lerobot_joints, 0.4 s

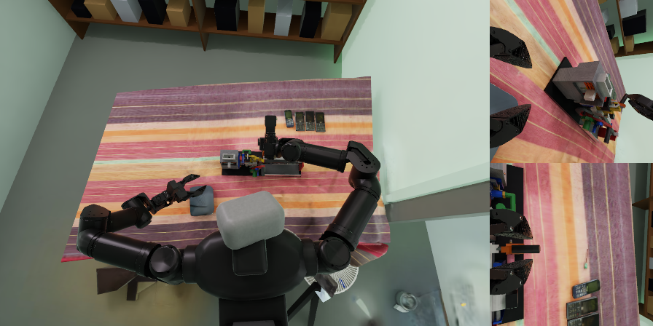R joints 97 -139 -80 -106 -132 8 -67, 524 -116 178, 50 -3 -87, -7 -100 0, 31. L joints 102 106 38 -98 55 -35 -5, 353 225 85, 48 -73 -49, -83 -56 1, 57. Camera 66 0 1286, 30 0 -96, -5 -100 -2
{"right_j1.pos": 97.0, "right_j2.pos": -138.8, "right_j3.pos": -80.4, "right_j4.pos": -106.2, "right_j5.pos": -131.8, "right_j6.pos": 7.6, "right_j7.pos": -66.8, "right_grip.pos": 34, "left_j1.pos": 102.5, "left_j2.pos": 106.4, "left_j3.pos": 37.9, "left_j4.pos": -98.2, "left_j5.pos": 55.3, "left_j6.pos": -35.3, "left_j7.pos": -5.4, "left_grip.pos": 62}

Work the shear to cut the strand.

{"right_j1.pos": 97.6, "right_j2.pos": -139.6, "right_j3.pos": -79.9, "right_j4.pos": -104.6, "right_j5.pos": -131.3, "right_j6.pos": 7.8, "right_j7.pos": -65.7, "right_grip.pos": 35, "left_j1.pos": 102.5, "left_j2.pos": 106.4, "left_j3.pos": 37.9, "left_j4.pos": -98.2, "left_j5.pos": 55.3, "left_j6.pos": -35.3, "left_j7.pos": -5.4, "left_grip.pos": 63}
